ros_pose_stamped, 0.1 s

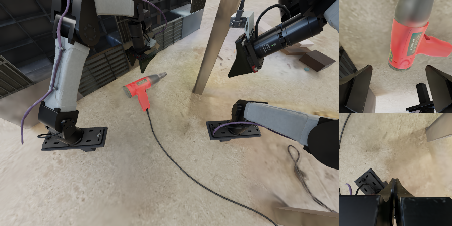R 126 -256 301, 35 52 -78, 78 -62 -6, 0. L 379 98 138, -6 -6 -100, -75 -66 8, 87. Camera -189 -9 572, 52 -8 -85, -8 -100 4
right_pose: {position: {x: 0.1258, y: -0.2559, z: 0.3013}, orientation: {x: -0.853, y: -0.404, z: -0.285, w: 0.169}}
right_gripper: {position: 0.0000}
left_pose: {position: {x: 0.3791, y: 0.0981, z: 0.1382}, orientation: {x: 0.910, y: -0.412, z: -0.014, w: 0.037}}
left_gripper: {position: 0.0870}

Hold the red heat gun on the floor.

right_pose: {position: {x: 0.1225, y: -0.2402, z: 0.3000}, orientation: {x: -0.838, y: -0.416, z: -0.293, w: 0.197}}
left_pose: {position: {x: 0.3770, y: 0.0872, z: 0.1263}, orientation: {x: 0.896, y: -0.440, z: -0.028, w: 0.050}}
